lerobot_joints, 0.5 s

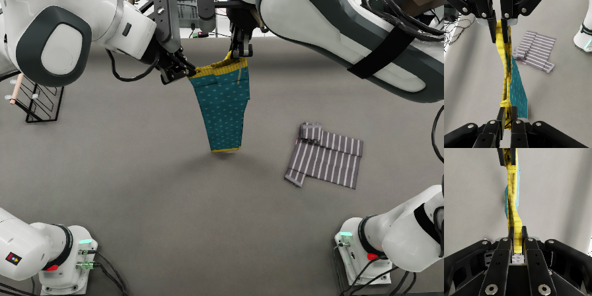R joints 38 7 17 -69 -4 85 -40, 364 -52 579, 12 11 -99, 99 7 13, 12. L joints -29 -20 -16 -115 -26 125 49, 346 54 544, 16 -55 -82, -99 -11 -12, 12. Camera -66 -7 1043, 39 -2 -92, -3 -100 1
{"right_j1.pos": 38.1, "right_j2.pos": 6.5, "right_j3.pos": 16.5, "right_j4.pos": -69.4, "right_j5.pos": -4.0, "right_j6.pos": 84.9, "right_j7.pos": -40.1, "right_grip.pos": 13, "left_j1.pos": -29.4, "left_j2.pos": -20.1, "left_j3.pos": -15.7, "left_j4.pos": -114.5, "left_j5.pos": -25.8, "left_j6.pos": 124.8, "left_j7.pos": 49.5, "left_grip.pos": 13}

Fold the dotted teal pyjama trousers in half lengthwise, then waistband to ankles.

{"right_j1.pos": 34.0, "right_j2.pos": 2.8, "right_j3.pos": 14.3, "right_j4.pos": -86.2, "right_j5.pos": 0.2, "right_j6.pos": 100.8, "right_j7.pos": -46.8, "right_grip.pos": 0, "left_j1.pos": -28.7, "left_j2.pos": -13.6, "left_j3.pos": -15.5, "left_j4.pos": -117.6, "left_j5.pos": -24.2, "left_j6.pos": 131.9, "left_j7.pos": 53.9, "left_grip.pos": 0}
